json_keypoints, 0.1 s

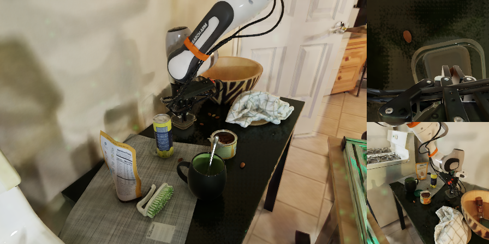R 658 -145 32, 0 -2 -100, 50 87 -2, 11. Camera 302 575 540, 37 -75 -55, -91 -41 -5
{"arm": {"points": [657.8, -142.6, 152.3, 650.5, -158.5, 32.6, 665.7, -131.9, 32.1]}}

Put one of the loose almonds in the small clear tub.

{"arm": {"points": [658.1, -141.6, 155.7, 652.8, -150.3, 35.7, 662.8, -132.6, 35.7]}}
